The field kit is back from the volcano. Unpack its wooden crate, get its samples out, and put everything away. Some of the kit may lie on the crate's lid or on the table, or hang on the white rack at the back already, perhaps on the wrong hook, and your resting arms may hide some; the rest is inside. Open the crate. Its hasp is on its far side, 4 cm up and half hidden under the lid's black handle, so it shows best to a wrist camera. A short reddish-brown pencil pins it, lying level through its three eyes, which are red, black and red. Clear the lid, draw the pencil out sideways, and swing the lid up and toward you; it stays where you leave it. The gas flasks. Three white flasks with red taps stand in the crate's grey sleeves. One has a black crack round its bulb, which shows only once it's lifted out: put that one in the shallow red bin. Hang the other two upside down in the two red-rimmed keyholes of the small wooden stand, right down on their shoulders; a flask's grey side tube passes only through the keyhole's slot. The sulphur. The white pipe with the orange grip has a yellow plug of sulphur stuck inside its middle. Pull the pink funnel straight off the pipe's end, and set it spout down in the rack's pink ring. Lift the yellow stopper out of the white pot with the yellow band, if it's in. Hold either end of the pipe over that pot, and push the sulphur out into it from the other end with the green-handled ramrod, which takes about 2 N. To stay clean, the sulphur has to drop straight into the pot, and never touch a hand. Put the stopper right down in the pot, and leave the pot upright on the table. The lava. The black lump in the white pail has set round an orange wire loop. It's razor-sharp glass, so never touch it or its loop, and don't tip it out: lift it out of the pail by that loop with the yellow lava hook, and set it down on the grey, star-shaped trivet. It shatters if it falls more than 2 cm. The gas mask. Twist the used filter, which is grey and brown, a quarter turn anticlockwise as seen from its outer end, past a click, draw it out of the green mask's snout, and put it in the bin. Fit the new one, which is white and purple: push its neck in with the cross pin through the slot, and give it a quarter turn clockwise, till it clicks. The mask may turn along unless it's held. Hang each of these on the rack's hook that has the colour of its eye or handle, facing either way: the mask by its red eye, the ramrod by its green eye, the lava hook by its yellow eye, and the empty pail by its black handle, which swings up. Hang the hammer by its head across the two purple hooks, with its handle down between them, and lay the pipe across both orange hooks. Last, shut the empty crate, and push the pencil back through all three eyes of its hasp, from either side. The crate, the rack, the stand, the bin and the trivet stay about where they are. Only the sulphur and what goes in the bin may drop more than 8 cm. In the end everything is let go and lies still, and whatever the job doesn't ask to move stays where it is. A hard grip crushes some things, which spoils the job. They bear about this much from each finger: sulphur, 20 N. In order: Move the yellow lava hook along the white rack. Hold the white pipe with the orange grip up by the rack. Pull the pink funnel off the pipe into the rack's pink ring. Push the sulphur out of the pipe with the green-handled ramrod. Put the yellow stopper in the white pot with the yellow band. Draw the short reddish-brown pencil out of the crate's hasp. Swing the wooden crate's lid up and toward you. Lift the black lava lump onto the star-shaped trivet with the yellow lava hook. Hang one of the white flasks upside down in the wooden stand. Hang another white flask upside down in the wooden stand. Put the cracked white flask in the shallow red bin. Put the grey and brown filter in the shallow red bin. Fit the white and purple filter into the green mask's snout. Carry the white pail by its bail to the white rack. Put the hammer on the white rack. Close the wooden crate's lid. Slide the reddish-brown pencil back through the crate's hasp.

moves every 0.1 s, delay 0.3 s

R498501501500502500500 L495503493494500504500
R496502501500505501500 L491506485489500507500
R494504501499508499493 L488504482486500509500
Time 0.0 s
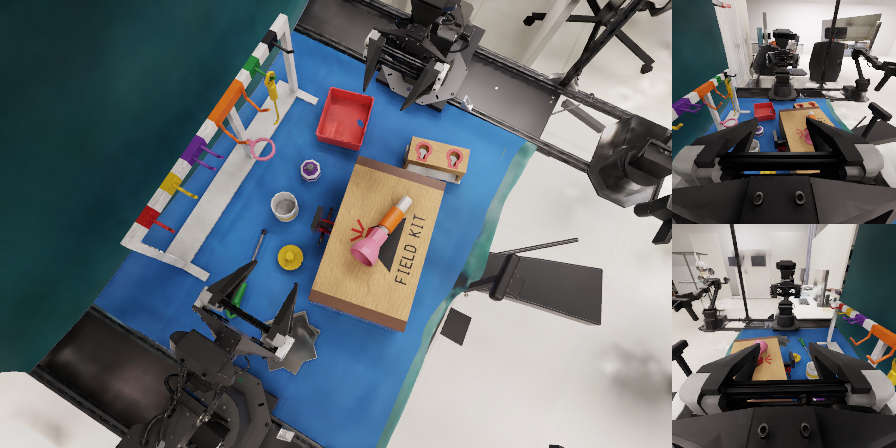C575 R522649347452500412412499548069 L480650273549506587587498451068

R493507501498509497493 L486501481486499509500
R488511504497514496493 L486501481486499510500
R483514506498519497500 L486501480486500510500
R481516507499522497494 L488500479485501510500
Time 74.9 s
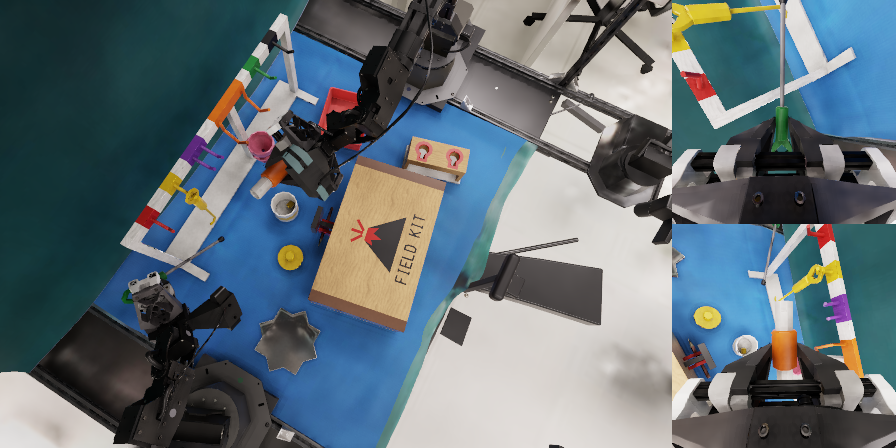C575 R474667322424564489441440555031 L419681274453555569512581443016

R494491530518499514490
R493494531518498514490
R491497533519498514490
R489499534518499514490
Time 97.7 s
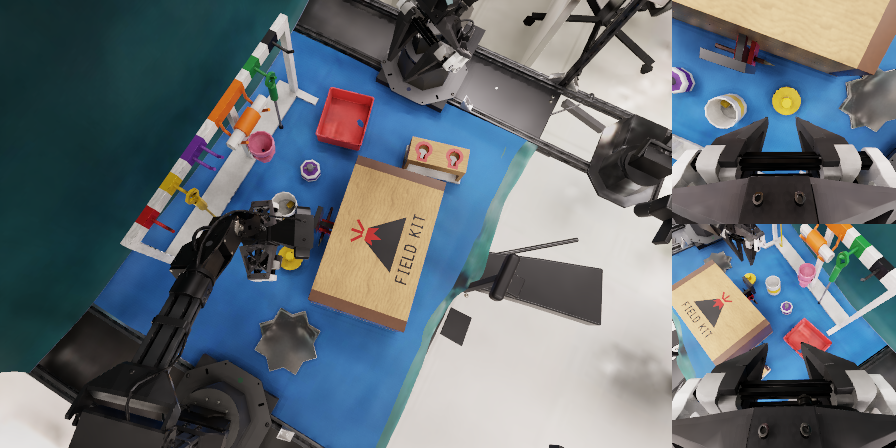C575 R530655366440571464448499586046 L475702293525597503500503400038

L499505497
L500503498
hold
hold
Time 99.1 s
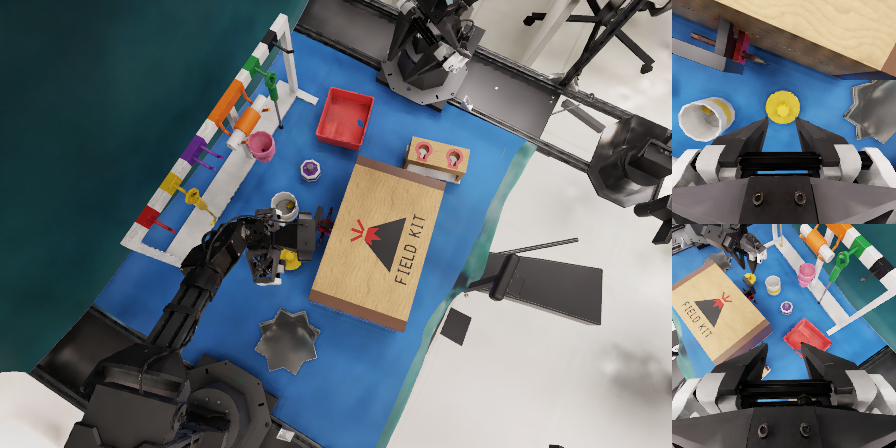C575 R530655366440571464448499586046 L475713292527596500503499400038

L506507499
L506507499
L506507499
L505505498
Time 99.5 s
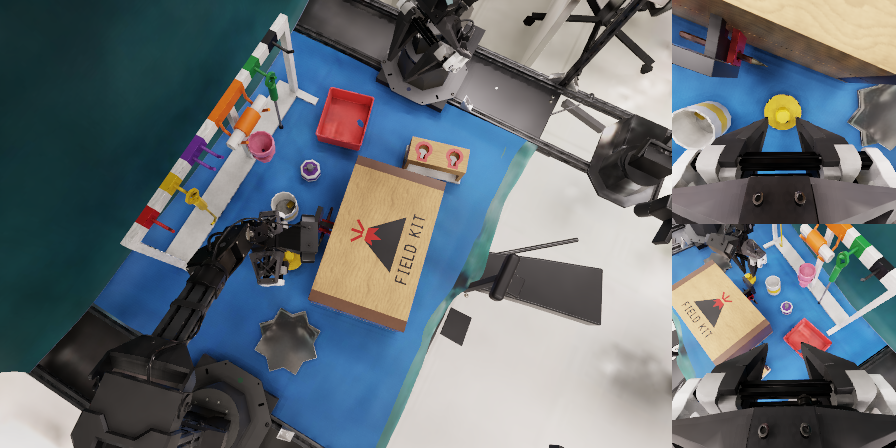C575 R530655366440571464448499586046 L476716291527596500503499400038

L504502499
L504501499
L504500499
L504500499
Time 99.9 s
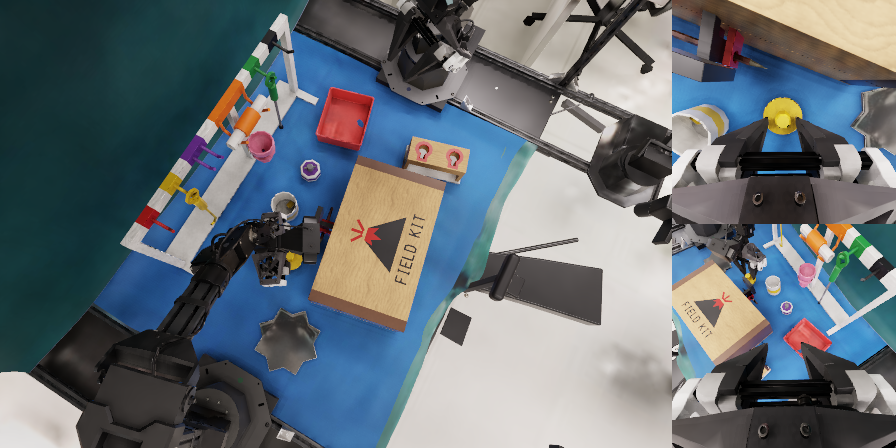C575 R530655366440571464448499586046 L477719291527596500503499400038

L504500498
L503500499
hold
hold
hold
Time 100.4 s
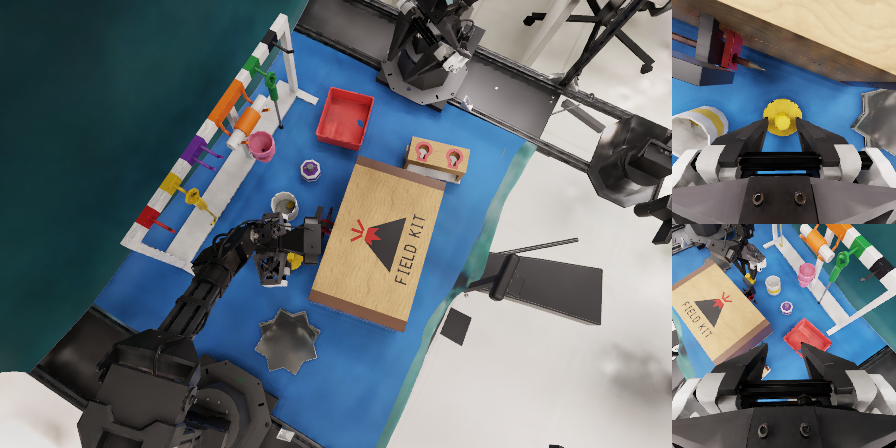C575 R530655366440571464448499586046 L478719291527596500502499400038

hold
L500500500500500501469
L500500500500500501469
L500482500500500500483
L500464500500499500488
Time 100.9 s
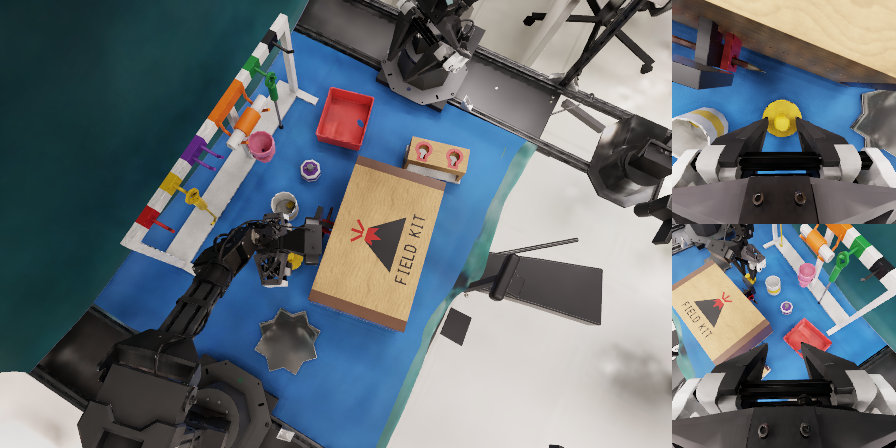C575 R530655366440571464448499586046 L478719291526596500501500400032

L501449503501499500488
L501443505503500499488
L501459505503500499490
L500477505503500499490
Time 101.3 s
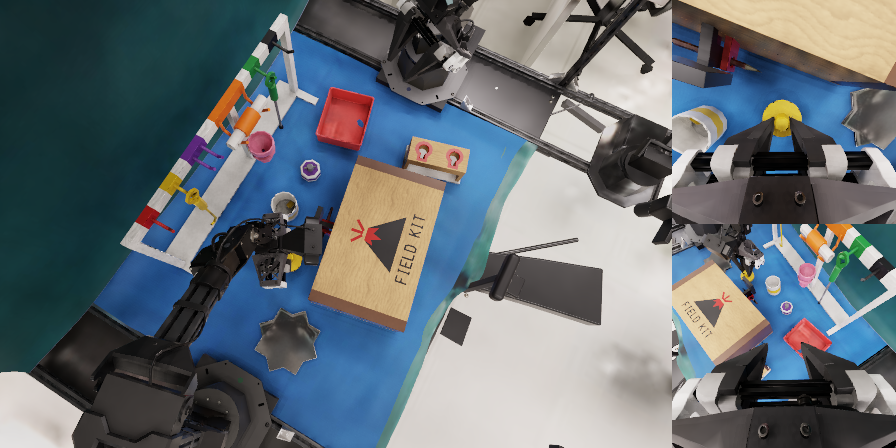C575 R530655366440571464448499586046 L478714290526597498502497400020

L500488506
L500491506503499500490
L500491506503499500490
L501491506503499499490
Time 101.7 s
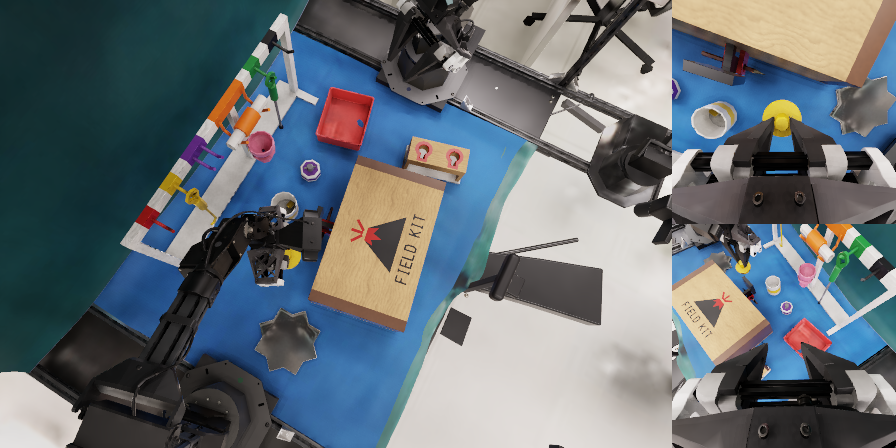C575 R530655366440571464448499586046 L478704289526597497501497400020

L501493504
L500496503
L500498502
L500499502
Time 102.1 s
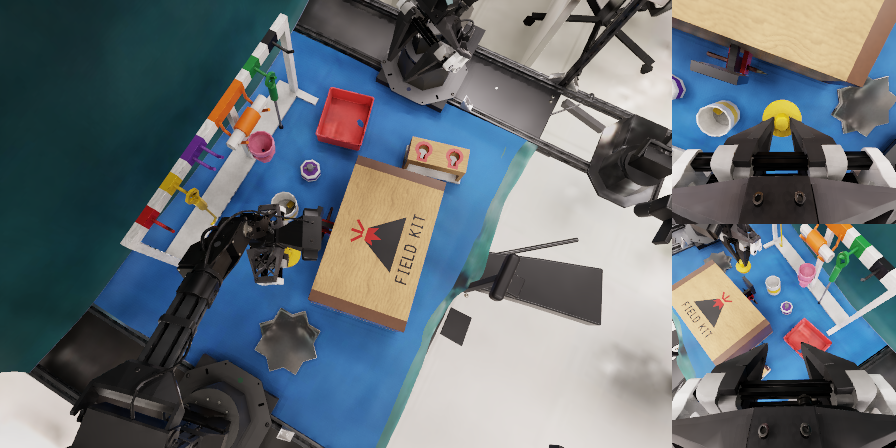C575 R530655366440571464448499586046 L478702290526597499501499400020

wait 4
L498499508499491501490
L498498515498484502490
L496499521497480503490
L495502521497479503490
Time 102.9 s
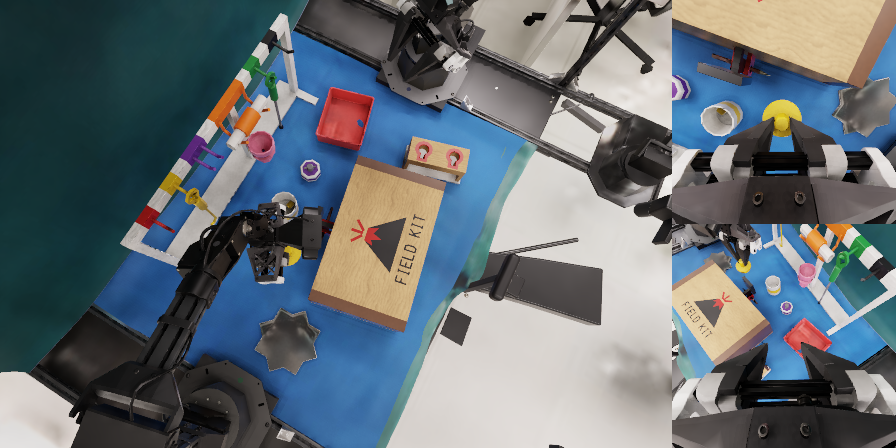C575 R530655366440571464448499586046 L478701291526596500503500400020

L495503522497478503490
L494503522497478503490
L494503523496479503490
L493502523496479503490
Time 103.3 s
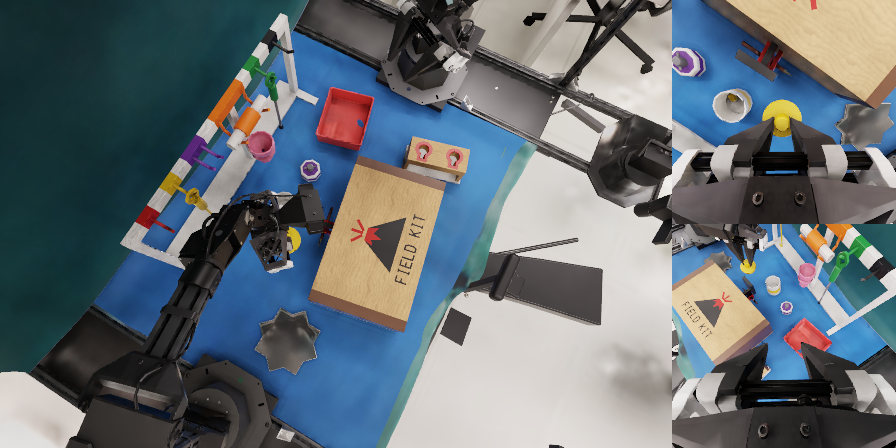C575 R530655366440571464448499586046 L478700297524597504525498403020

L493502523497478504490
L493502523497478504490
L494501523497479504490
L494501522497479503490
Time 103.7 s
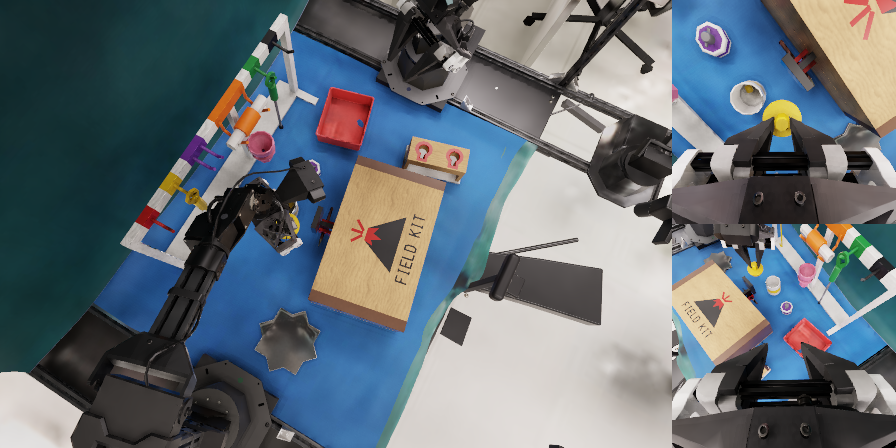C575 R530655366440571464448499586046 L477699306519598507554496416020

L493501522497479503490
L493502523497478504490
L493513519498483503490
L494524514498488503490
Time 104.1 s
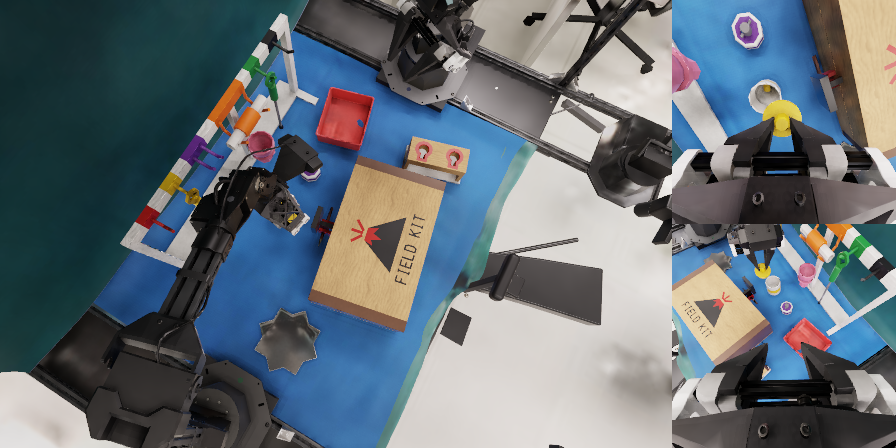C575 R530655366440571464448499586046 L476698314514599509575495434020

L494520509499494502490
L495510506
L495503504
L496502503
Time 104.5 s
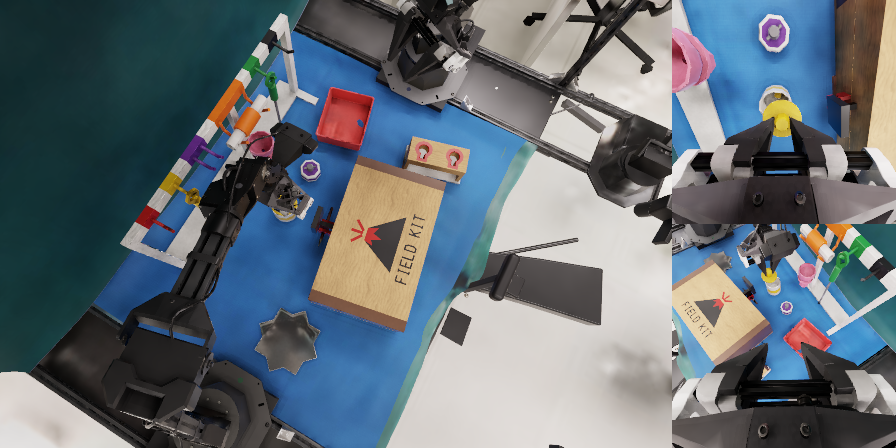C575 R530655366440571464448499586046 L475702319509599508587496450020

L495502503
L496502502
L498501502
L499500500
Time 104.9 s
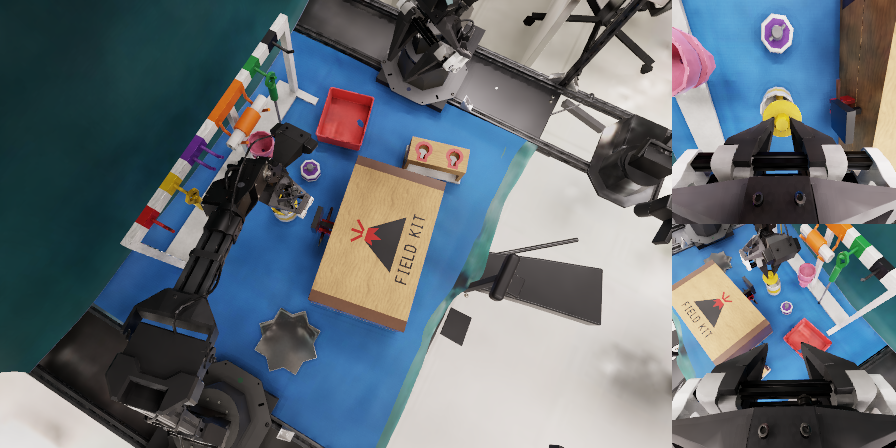C575 R530655366440571464448499586046 L475704319509599508587496451020

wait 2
L500503499
L500505500
L500508499
L499510498
L499509497
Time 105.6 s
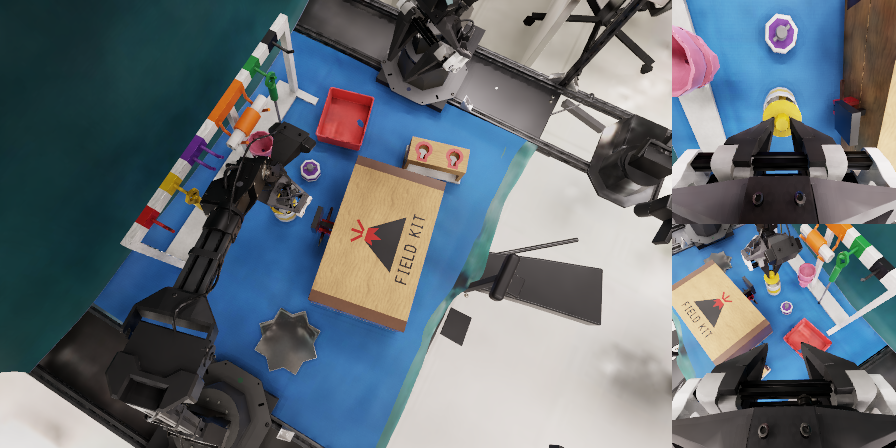C575 R530655366440571464448499586046 L474704320508599509587497451020

L499507496
L499506495
L499505495
L499505497
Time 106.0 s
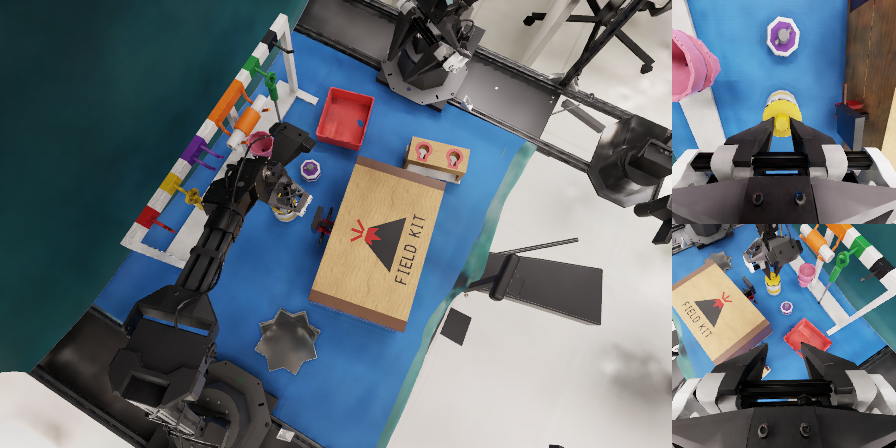C575 R530655366440571464448499586046 L474705321508599510587497452020

L500503500
L500502502
L501500503
L502498504
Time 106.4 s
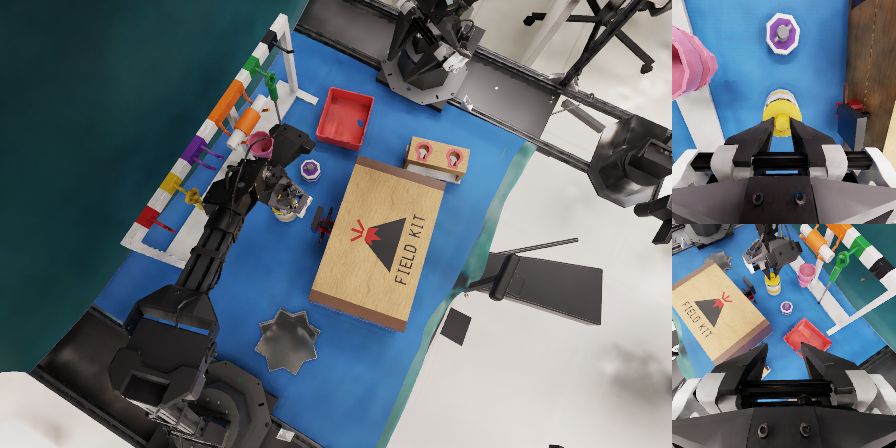C575 R530655366440571464448499586046 L474707321508599509588497452020

L501498503
L501500502504500499490
L501501502507500498490
L500502499509500498490
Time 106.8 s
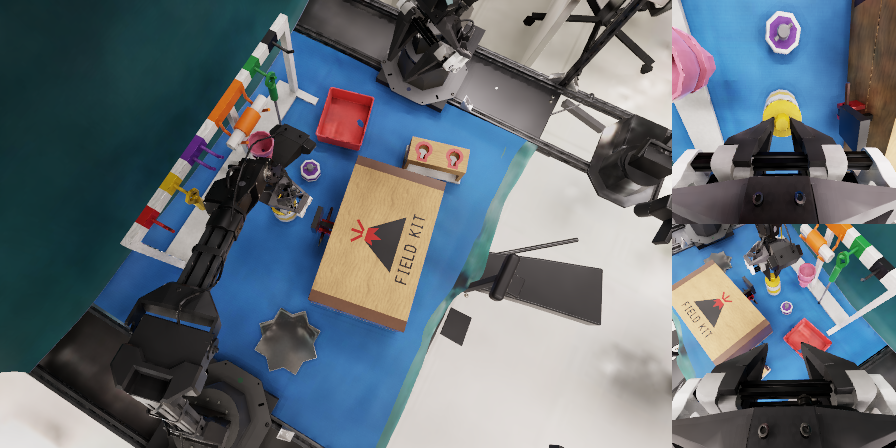C575 R530655366440571464448499586046 L474707321508599508588497452020

L500502498510501498490
L500501497507501498490
L500500497503501499490
L500499498
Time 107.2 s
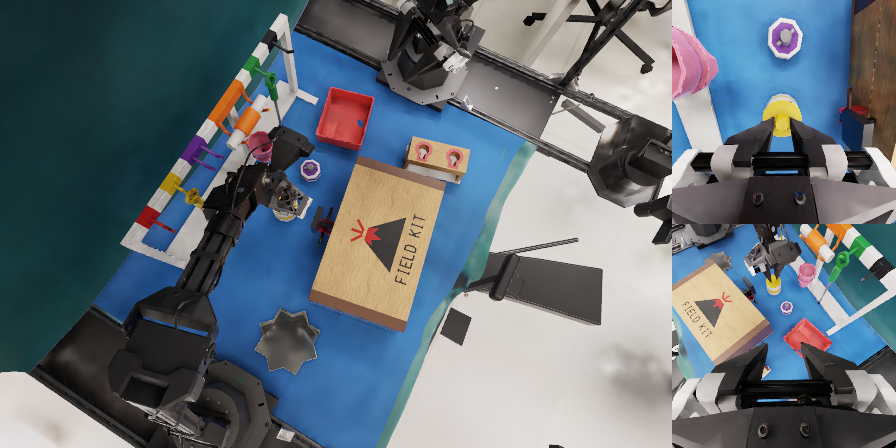C575 R530655366440571464448499586046 L474709322510598515588498453020

L500499498
L500499498
L500499498
hold
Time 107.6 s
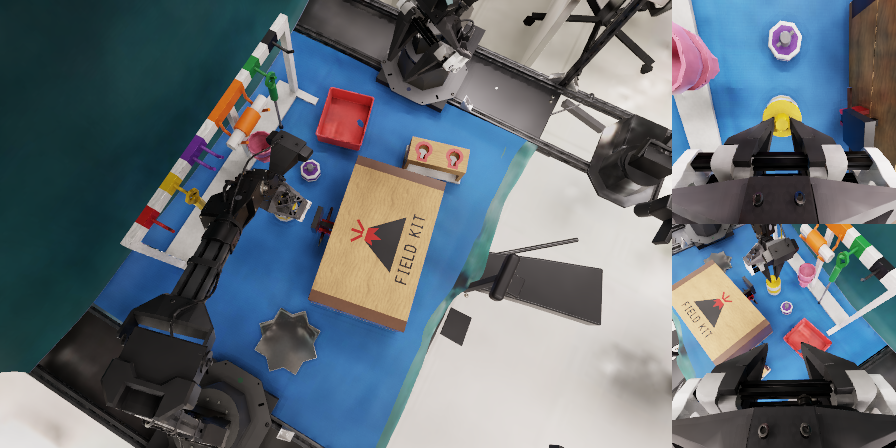C575 R530655366440571464448499586046 L474709321511597519588499452020

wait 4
L501499500500500500514
L500499500500500500514
L501500500500500500511
hold
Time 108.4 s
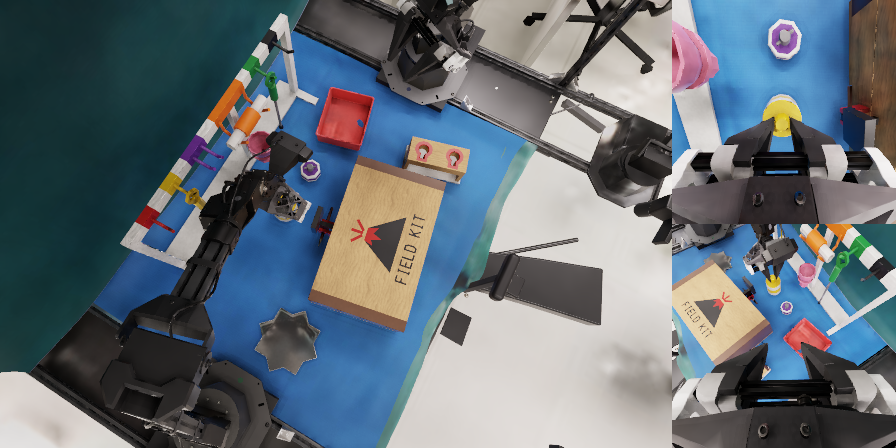C575 R530655366440571464448499586046 L474709321511597519588499452020

hold
hold
hold
hold
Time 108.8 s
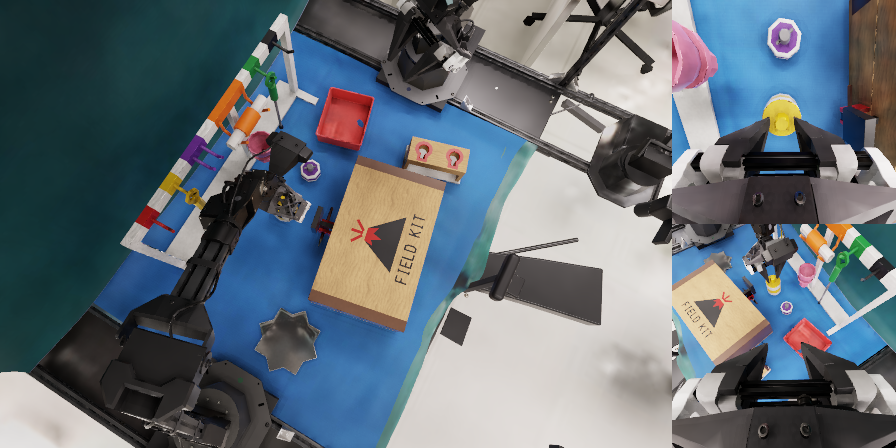C575 R530655366440571464448499586046 L474709321511598519588499452033

R492491482492499504500 L499487498
R485480463485498508500 L498475494
R479472452481497511495 L497465493
R477468448480496511495 L497462494
R478466447480493512494 L497460478506500497500
R477464447481492513500 L497459461511500495500
R479464445483490513495 L497460449513500493500
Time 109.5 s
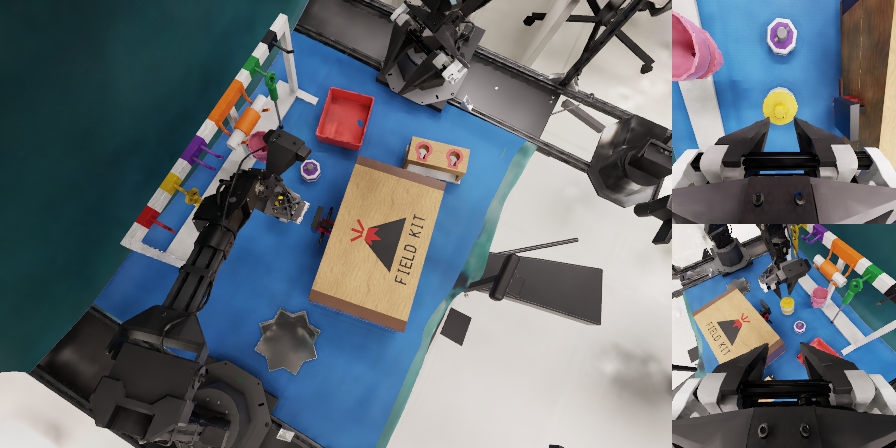C575 R525649353436559451444508583043 L473702318511598518587499452033

R480465444484488512500 L498464444513500493500
R482472444487484511495 L500466443512501493500
R483477444489482511500 L501467443512502493500
R484488446493480508495 L501468443511501493500
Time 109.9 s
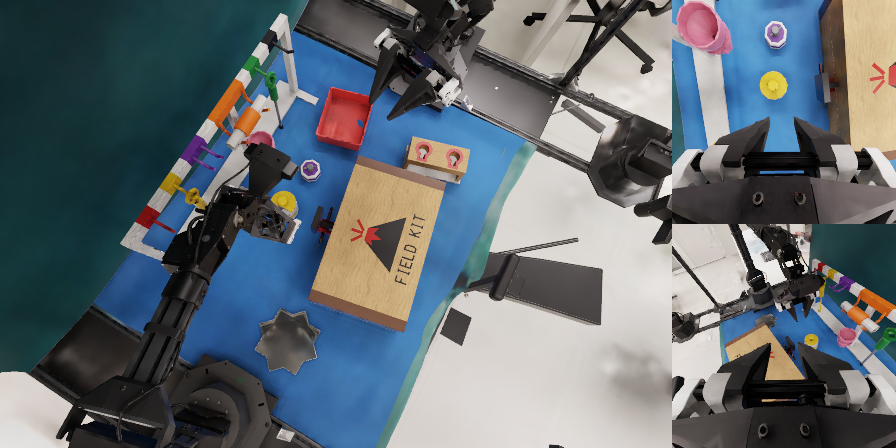C575 R519639334435537433434516573037 L471686305517594531588500453033

R486497449496478506500 L500470443511500493500
R485509458501479502495 L500470444511501493500
R486519465505479499500 L499471444510501493500
R486526475508481496495 L499471444509501494500
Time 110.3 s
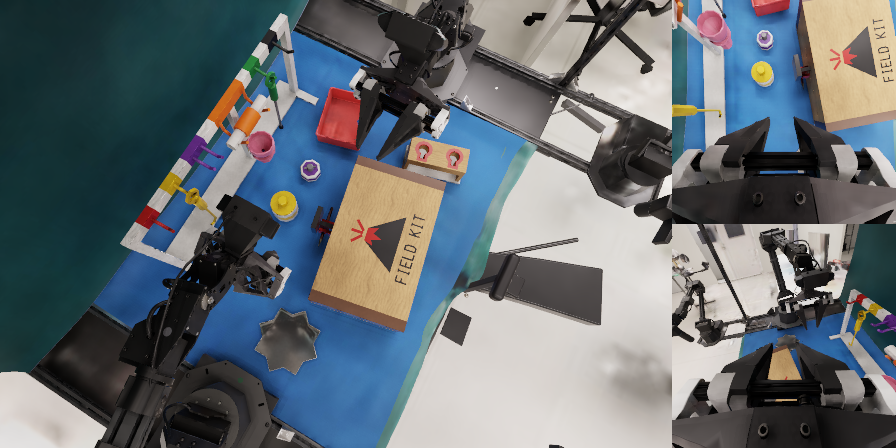C575 R513635313450523417417515554031 L471671285525585547588500452033

R485531483510482495500 L500472445509501494500
R484535492511485493495 L501486466505502498500
R484536498512487490500 L501500488
R484535506513489489495 L499508502498499503500
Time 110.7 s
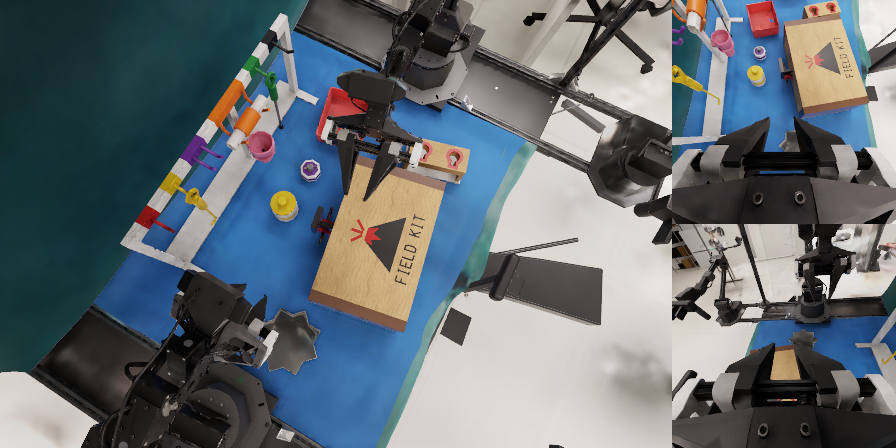C575 R509646300474532409406514532025 L471657264534572560588498453033

R484535510513490489500 L501509505497499503500
R484534516513492488500 L501508505497499503500
R484533519514494488500 L502509505496499503500
R484530523514495488500 L502507504497500502500
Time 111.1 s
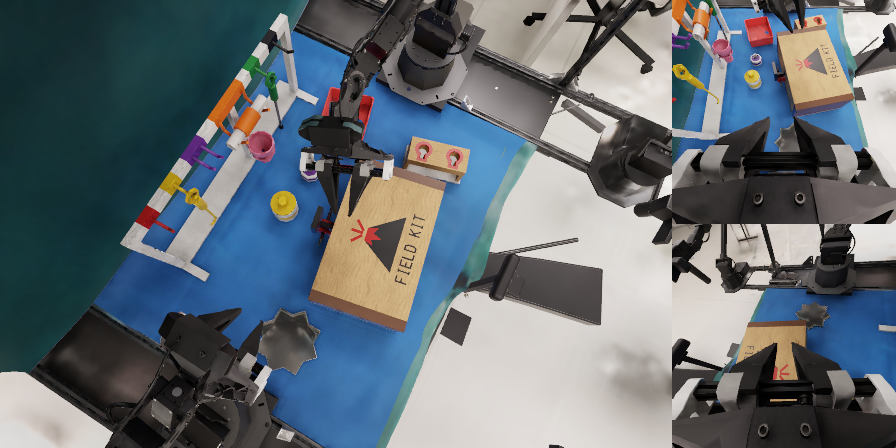C575 R505664299495552414404521518019 L471653257537568564587499451033

R485528525514496488500 L502504502
R485527528514497488500 L501502501
R486526531515498487500
R486523533515499487500
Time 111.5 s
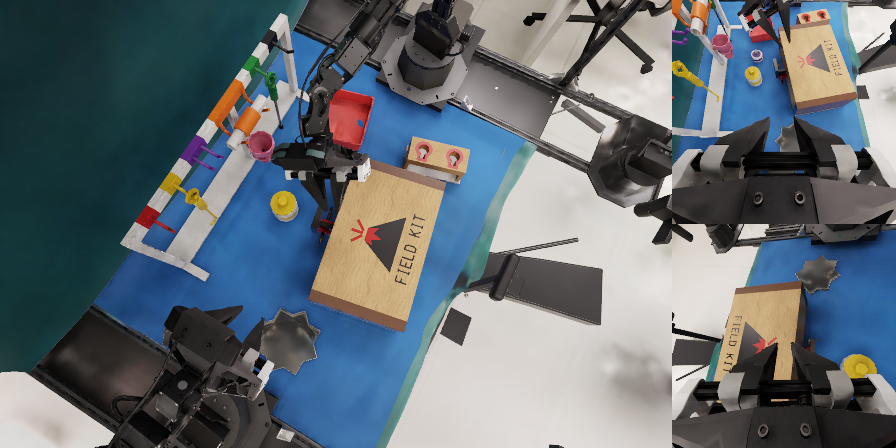C575 R501681307512568428407533515018 L471655258535570562587499451033

R487521534515500488500
R492522522511501491500
R498523509507501494500
R500511500502501498500
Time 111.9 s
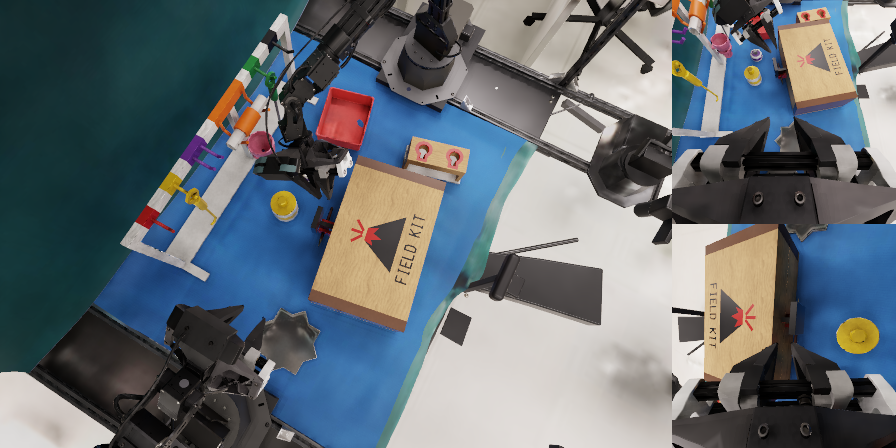C575 R497695319528580446413545521018 L471655258535570562587499451033

R499498497
R498490495497501501500
R499489495497501501500
R498488494497501501500
